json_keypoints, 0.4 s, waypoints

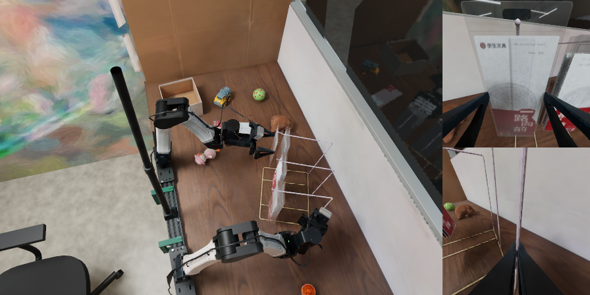R 568 -175 148, 78 61 -16, 62 -79 -1, 3. L 461 123 216, 93 -36 -3, -36 -93 1, 82. Camera 101 -458 1240, 13 51 -85, 97 -24 0
{"right": {"points": [475.2, -248.1, 167.8, 561.3, -166.0, 148.7, 575.5, -184.1, 148.3]}, "left": {"points": [349.4, 166.0, 219.4, 442.8, 75.1, 216.8, 479.7, 170.4, 215.8]}}

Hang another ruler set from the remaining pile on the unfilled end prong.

{"right": {"points": [475.2, -248.2, 167.7, 562.2, -167.1, 148.6, 574.6, -182.9, 148.3]}, "left": {"points": [365.4, 158.8, 206.9, 461.5, 73.7, 203.5, 493.7, 159.3, 202.3]}}
